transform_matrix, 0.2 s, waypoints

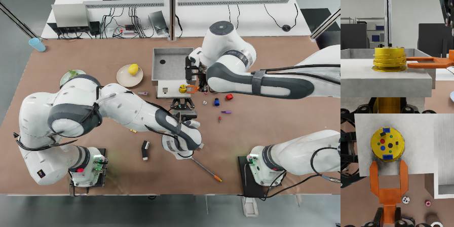R 336 -138 279, 1 -2 -100, 100 -1 1, 15. L 332 -45 209, 100 0 -1, 0 -100 -1, 26. Camera -54 20 937, 35 1 -94, -1 -100 -1
right matrix: 0.006 1.000 0.009 0.336 1.000 -0.006 -0.023 -0.138 -0.023 0.009 -1.000 0.279; gripper: 0.015
left matrix: 0.013 0.001 1.000 0.332 -0.006 -1.000 0.001 -0.045 1.000 -0.006 -0.013 0.209; gripper: 0.026

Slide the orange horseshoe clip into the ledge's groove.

right matrix: 0.006 1.000 0.007 0.337 1.000 -0.006 -0.023 -0.137 -0.023 0.007 -1.000 0.276; gripper: 0.000
left matrix: 0.014 0.001 1.000 0.332 -0.006 -1.000 0.001 -0.045 1.000 -0.006 -0.014 0.209; gripper: 0.000
